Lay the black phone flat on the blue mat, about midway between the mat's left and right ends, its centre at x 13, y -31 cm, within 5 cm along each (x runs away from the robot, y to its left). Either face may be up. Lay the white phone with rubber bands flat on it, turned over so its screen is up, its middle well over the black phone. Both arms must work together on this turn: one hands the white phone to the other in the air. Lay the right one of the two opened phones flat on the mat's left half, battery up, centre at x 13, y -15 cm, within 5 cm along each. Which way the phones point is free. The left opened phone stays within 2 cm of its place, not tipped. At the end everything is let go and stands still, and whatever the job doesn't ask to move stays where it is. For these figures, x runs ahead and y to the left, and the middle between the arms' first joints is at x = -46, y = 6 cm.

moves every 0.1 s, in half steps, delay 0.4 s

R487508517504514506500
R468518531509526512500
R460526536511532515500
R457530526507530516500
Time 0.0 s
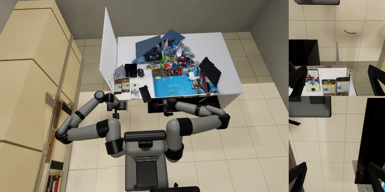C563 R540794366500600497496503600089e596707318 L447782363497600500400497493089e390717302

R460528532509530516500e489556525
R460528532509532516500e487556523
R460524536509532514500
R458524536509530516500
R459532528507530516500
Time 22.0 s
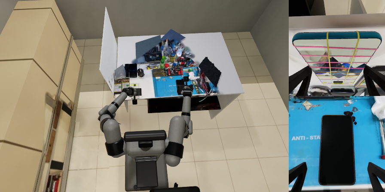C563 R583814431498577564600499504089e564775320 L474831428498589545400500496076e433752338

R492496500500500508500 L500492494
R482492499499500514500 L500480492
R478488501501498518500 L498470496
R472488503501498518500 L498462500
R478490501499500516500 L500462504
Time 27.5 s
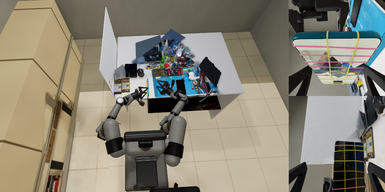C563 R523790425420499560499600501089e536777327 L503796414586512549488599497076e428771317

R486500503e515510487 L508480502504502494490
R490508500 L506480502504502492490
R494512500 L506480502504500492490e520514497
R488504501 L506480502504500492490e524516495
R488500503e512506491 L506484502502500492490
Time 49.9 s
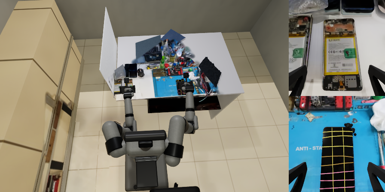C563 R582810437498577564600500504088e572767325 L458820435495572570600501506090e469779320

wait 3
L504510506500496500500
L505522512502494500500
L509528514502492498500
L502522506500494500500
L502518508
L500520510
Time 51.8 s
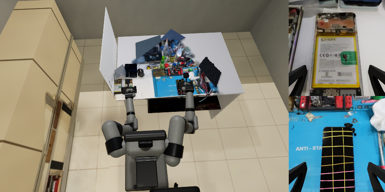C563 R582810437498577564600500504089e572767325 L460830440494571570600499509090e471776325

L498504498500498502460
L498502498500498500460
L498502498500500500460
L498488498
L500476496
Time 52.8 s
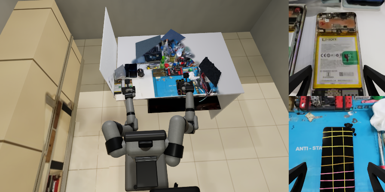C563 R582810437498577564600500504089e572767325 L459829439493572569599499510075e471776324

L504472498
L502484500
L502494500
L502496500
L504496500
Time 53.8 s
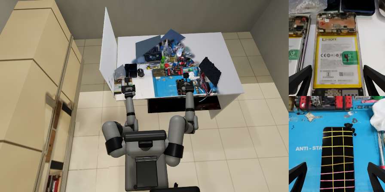C563 R582810437498577564600500504089e572767325 L460821438493571570599499510075e472777322

L514500501500502500490
L526500499500506500490
L532500500500508500490
L530502497500506500490
L520502497500504500490
L522504497498506500490
L526502499500506500490
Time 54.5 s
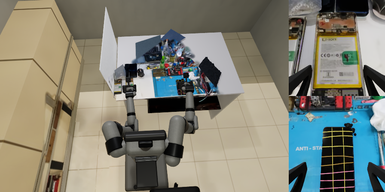C563 R582810437498577564600500504089e572767325 L463820438495571570600499507075e472777322

L532500500500508500490
L532500498500506500490
L528502497500506500490
L528504497498506500490
L530504497498506500490
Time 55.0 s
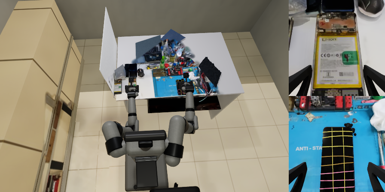C563 R582810437498577564600500504089e572767325 L469820437499571570600499502075e472777321

L532504498500508500490
L534500500500508500490
L532504498498508500490
L530504497498506500490
L532500502500506500490
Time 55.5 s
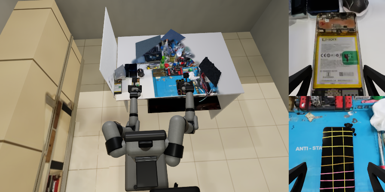C563 R582810437498577564600500504089e572767325 L476820437503571571600500496075e473778321

L532500502500508500490
L532498500500508500490
L530496501500506500490
L530500501500506500490
L532500502500508500490
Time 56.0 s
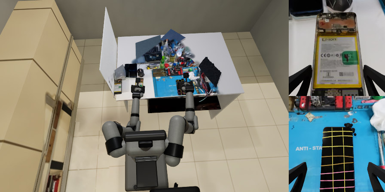C563 R582810437498577564600500504089e572767325 L484821436507571570599500490075e474777321

L534496502500508500490
L534492504502508498490
L532494504502506498490
L534496504500506500490
L534496502500508500490
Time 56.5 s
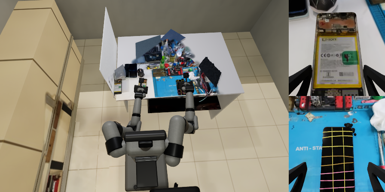C563 R582810437498577564600500504089e572767325 L491821436511572569599500484075e474777321

L534494504502508500490
L532496502502508500490
L532496502500506500490
L534496504500506498490
L534494504502508498490
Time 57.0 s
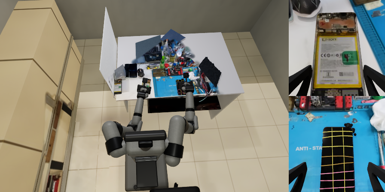C563 R582810437498577564600500504089e572767325 L499821436516572568597500477075e475776322

L536492504502508498490
L534494502500508500490
L532496504500506500490
L534494504502508500490
L536492504502508498490
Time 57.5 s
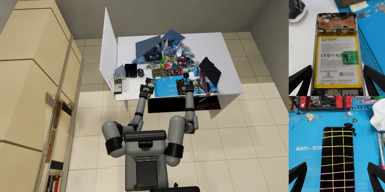C563 R582810437498577564600500504089e572767325 L506820435520572567596499472075e476775323

L536494504502508498490
L534494504502508498490
L534492502502508500490
L534492502
L536492504500504498490e501486516
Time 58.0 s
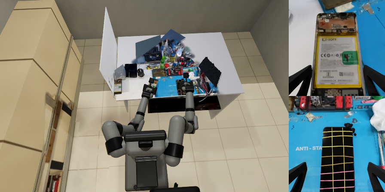C563 R582810437498577564600500504089e572767325 L513821435524572565594500466075e477773325

L536492504e501484518
L530492505502502500490
L528496503502502500490
L532498502
L532496506
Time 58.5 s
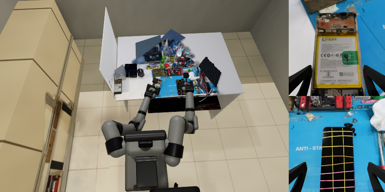C563 R582810437498577564600500504089e572767325 L521820434528572564592499461075e479771327

L534498506
L532498504
L526498505
L520506505
L518514505
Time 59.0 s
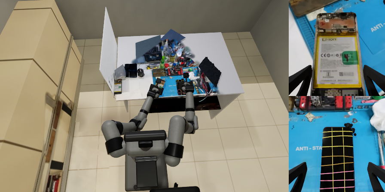C563 R582810437498577564600500504089e572767325 L529821434530572563591499458075e481768329

L518520503e505474522
L518518503e505470526
L512516507
L506516508
L504508504
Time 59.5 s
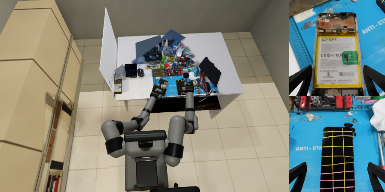C563 R582810437498577564600500504089e572767325 L535824434530571563591499458075e484764332

L504502504
L502506500
L502504502
L502504500
L500504498500500502516
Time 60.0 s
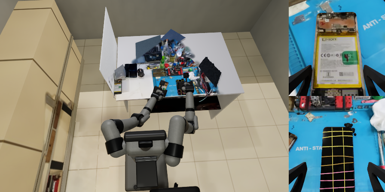C563 R582810437498577564600500504089e572767325 L536830434530571564591499459075e485759336

L500504496500500500516
L500504496498500500515
L498504498e498492506
L498504498
hold
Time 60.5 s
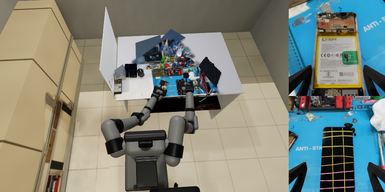C563 R582810437498577564600500504089e572767325 L537830435529571564591500459081e485757337

hold
L498490498
L496478496
L494472496
L492486494
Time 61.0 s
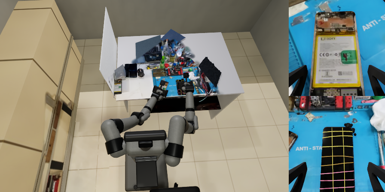C563 R582810437498577564600500504089e572767325 L537830435530571564591499458089e485757338

L491492488
L493484486
L495478488
L493482488
L491482486
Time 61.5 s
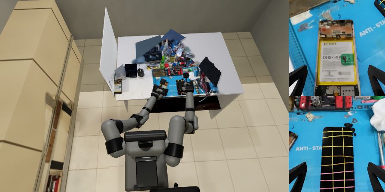C563 R582810437498577564600500504089e572767325 L536824434530571564591499459089e483762334

L493482484
L493480484
L495482484
L495482484e505516478
L495482484e507516476
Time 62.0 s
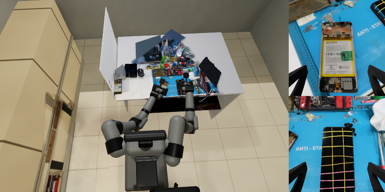C563 R582810437498577564600500504089e572767325 L535818432529571564591499459089e480767330

L497480482
L503474484
L500488492
L500504494
L500508494
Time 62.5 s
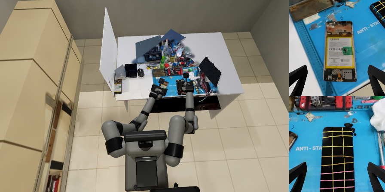C563 R582810437498577564600500504089e572767325 L533813428528571564592500460089e480771326

L502504496
L502504496
L502502498
hold
hold
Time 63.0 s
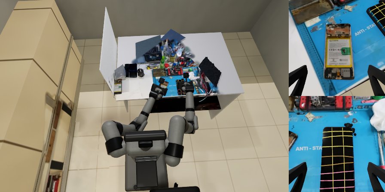C563 R582810437498577564600500504089e572767325 L532809428529571565592500460089e480772325

hold
hold
hold
hold
hold
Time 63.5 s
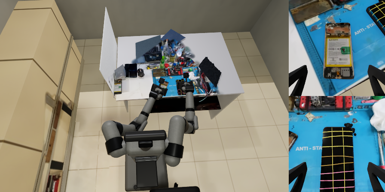C563 R582810437498577564600500504089e572767325 L533810427529571564591500459089e480772325

hold
hold
hold
hold
hold
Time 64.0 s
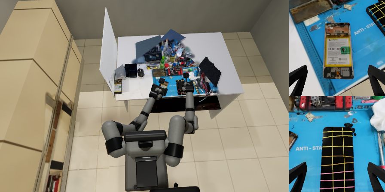C563 R582810437498577564600500504089e572767325 L533810427529571564591500459089e480772325

hold
hold
hold
hold
hold
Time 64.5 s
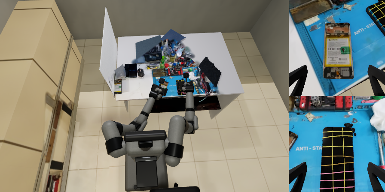C563 R582810437498577564600500504089e572767325 L533810427529571564591500459089e480772325

done
